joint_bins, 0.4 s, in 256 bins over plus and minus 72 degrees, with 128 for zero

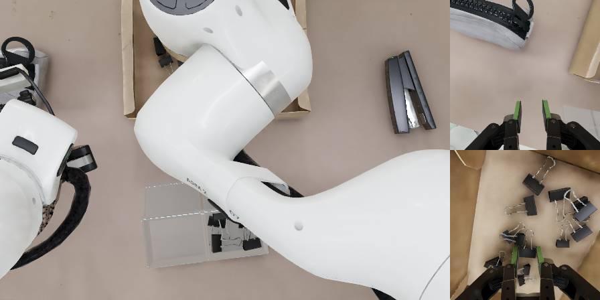R joints 36 30 4 -97 -5 127 114, 521 10 15, 1 -3 -100, -94 -35 0, 25. L joints -41 -25 7 -149 15 130 -62, 363 194 131, 17 6 -98, 34 -94 0, 35. Camera 362 -8 805, 3 -1 -100, 0 -100 1

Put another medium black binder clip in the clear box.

128 116 132 128 123 117 105 0 131 146 134 145 126 131 138 110
